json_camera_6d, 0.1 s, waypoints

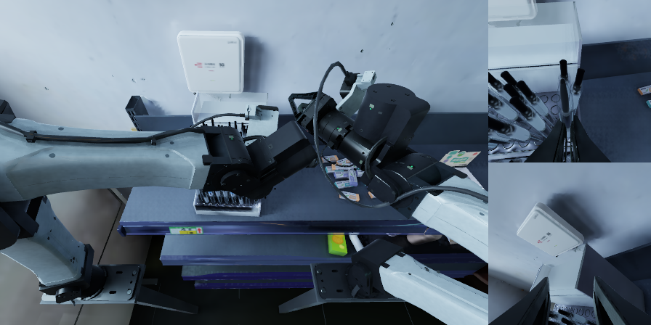R 119 -127 449, -46 -62 64, 65 26 72, 40. L 34 -40 490, 10 -37 92, 99 10 -7, 8. Camera 576, 0 -61 -79
{"right": {"position": [0.119, -0.127, 0.449], "rotation": [0.613, -0.737, -0.284, 0.645, 0.261, 0.718], "gripper": 0.040}, "left": {"position": [0.034, -0.040, 0.490], "rotation": [0.063, -0.923, -0.380, 0.993, 0.095, -0.067], "gripper": 0.008}}

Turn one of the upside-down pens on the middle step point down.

{"right": {"position": [0.118, -0.127, 0.448], "rotation": [0.617, -0.734, -0.283, 0.643, 0.264, 0.719], "gripper": 0.040}, "left": {"position": [0.034, -0.042, 0.488], "rotation": [0.048, -0.925, -0.377, 0.993, 0.084, -0.079], "gripper": 0.003}}
